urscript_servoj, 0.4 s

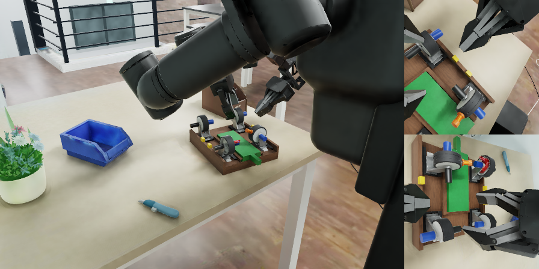R joints -7 -61 30 -122 -25 28 42, 346 -139 104, 14 73 -67, 98 -19 -1, 0. L joints -55 25 -71 -96 -15 11 -79, 384 -50 124, -16 -36 -92, -63 76 -19, 67. Camera -322 627 551, 69 -54 -47, -62 -79 0
servoj([-0.1301, -1.0684, 0.5302, -2.1241, -0.4443, 0.4863, 0.7383]) # right
rq_move(255) # right
servoj([-0.9648, 0.4346, -1.2347, -1.6816, -0.2560, 0.1846, -1.3862]) # left
rq_move(96) # left

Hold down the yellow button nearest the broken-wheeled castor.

servoj([-0.1302, -1.0667, 0.5302, -2.1241, -0.4450, 0.4863, 0.7386]) # right
servoj([-0.8725, 0.4347, -1.1290, -1.7342, -0.1873, 0.4358, -1.3058]) # left
rq_move(107) # left
